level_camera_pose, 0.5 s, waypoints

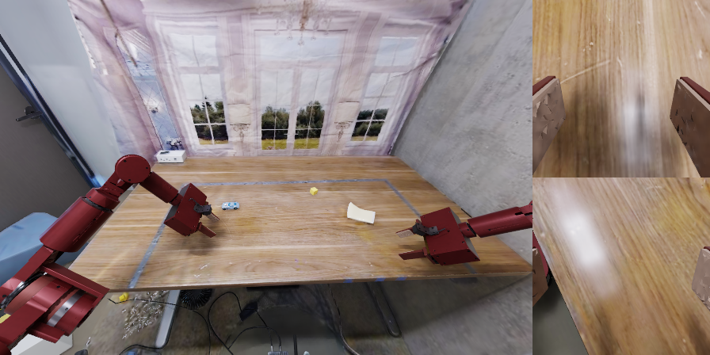R 432 483 318, -52 82 25, 43 0 90, 74. L -164 492 381, 58 81 1, 3 0 -100, 53. Base. Camera 569, 2 60 80, 100 -3 0
R608621330448582525543500590074 L459623345558581501503500400053 B500500500

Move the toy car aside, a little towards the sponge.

L459623345558581501503500400052 B524506497
